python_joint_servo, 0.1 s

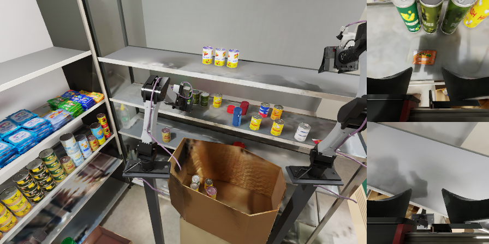R joints -17 75 116 -75 -14 -9, 275 -447 416, 84 -1 -55, -1 -100 0, 87. L joints -16 115 65 18 4 4, 495 242 43, 78 -31 -54, -38 -92 -2, 86. Camera -650 189 779, 80 4 -60, 5 -100 0
right.servo_j([-0.293, 1.307, 2.022, -1.310, -0.237, -0.161])
right.gripper.move(0.087)
left.servo_j([-0.285, 2.012, 1.126, 0.310, 0.078, 0.071])
left.gripper.move(0.086)

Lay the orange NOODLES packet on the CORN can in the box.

left.servo_j([-0.286, 2.048, 1.184, 0.280, 0.114, 0.118])
